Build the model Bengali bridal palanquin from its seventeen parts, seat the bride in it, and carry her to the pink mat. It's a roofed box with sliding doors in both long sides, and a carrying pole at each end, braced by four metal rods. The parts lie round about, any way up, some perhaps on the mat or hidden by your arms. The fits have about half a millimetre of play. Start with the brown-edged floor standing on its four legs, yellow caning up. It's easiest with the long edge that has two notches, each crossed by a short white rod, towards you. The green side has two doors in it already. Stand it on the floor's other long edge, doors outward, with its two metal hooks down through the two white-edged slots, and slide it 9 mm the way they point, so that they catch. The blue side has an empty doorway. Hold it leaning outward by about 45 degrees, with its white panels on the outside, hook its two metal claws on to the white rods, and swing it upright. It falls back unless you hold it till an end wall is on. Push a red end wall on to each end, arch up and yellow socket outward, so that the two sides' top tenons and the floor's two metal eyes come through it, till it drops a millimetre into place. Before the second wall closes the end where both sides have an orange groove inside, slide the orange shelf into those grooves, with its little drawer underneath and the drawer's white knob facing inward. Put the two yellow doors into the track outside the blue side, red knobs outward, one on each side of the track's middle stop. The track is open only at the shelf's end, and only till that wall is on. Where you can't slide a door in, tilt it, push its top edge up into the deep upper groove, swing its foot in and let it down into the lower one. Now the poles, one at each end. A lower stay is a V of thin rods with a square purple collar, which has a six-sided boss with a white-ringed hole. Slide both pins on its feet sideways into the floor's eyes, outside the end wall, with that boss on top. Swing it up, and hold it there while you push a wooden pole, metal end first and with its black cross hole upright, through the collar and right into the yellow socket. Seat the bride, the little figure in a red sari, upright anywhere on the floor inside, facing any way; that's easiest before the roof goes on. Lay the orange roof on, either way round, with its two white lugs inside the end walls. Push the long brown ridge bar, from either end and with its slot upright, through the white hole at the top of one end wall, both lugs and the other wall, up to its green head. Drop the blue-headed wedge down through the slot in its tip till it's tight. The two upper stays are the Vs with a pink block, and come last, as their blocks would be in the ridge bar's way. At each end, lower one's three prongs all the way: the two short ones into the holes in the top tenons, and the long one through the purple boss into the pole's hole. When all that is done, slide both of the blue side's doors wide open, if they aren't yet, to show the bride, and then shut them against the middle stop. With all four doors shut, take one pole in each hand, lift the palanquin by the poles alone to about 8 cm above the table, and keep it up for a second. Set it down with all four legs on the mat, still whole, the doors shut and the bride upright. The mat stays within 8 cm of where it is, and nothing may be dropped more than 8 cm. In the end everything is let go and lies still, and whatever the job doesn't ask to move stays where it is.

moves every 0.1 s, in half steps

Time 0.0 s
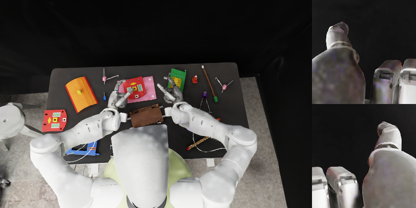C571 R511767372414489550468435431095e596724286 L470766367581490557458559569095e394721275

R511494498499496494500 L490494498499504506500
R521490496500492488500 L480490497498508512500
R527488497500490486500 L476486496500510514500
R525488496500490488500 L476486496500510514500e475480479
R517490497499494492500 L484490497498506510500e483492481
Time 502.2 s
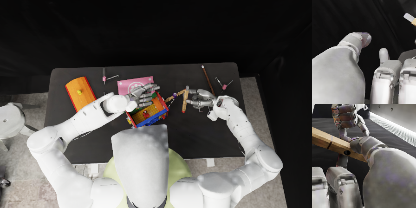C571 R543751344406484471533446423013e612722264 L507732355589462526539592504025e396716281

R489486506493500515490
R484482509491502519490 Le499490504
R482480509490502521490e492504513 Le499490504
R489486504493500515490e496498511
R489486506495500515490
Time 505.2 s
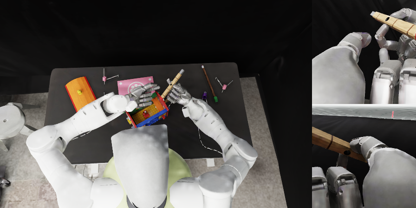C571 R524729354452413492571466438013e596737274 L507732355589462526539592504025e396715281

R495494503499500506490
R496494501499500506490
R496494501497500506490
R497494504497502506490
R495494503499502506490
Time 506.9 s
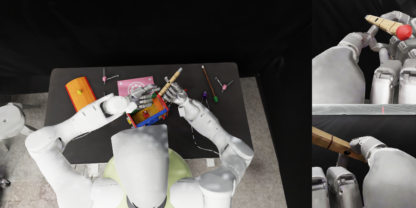C571 R522726356461408496574472439013e594739274 L507732352589461526539592503025e395715280

L503500482498498502500
L503500482
L501500484498500500500
L500500486
L501500492
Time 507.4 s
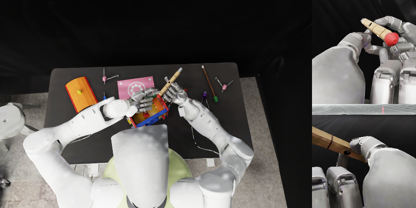C571 R522726356461408496574472439013e594739274 L508731348589462527539592502025e394715279

L503500492
L504500491498500500500
L504500491
L503498492
L503498492
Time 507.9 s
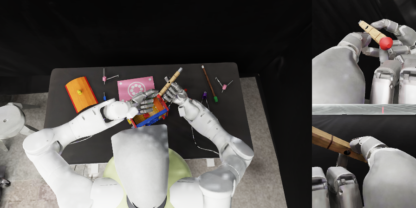C571 R522726356461408496574472439013e594739274 L509731346588462527539592501025e393715278

L503500492
L503500494
L504498499
L506498501
L506498501498500500500
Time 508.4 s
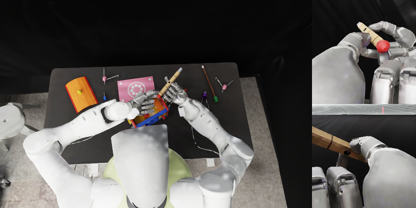C571 R522726356461408496574472439013e594739274 L510731345588462527539592501025e393715279

L506498501
L506496501
L508496501
L508498501
L506498501
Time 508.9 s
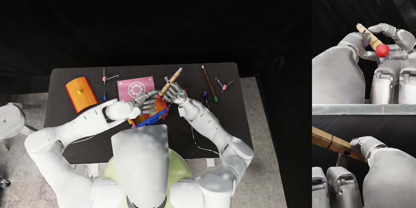C571 R522726356461408496574472439013e594739274 L511730345588462527539592500025e395715280

L504498501
L502498500500500500474
L500500500500500500474
L500500500500500500490
L500500500500500500490
L500500500500500500490
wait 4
R500500500500500500519
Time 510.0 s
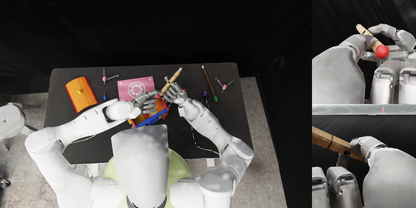C571 R522726356461408496574472439013e594739275 L512730345588462527539592500013e395715280

R500500500500500500519
R500500500500500500515
hold
hold
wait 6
R506512501
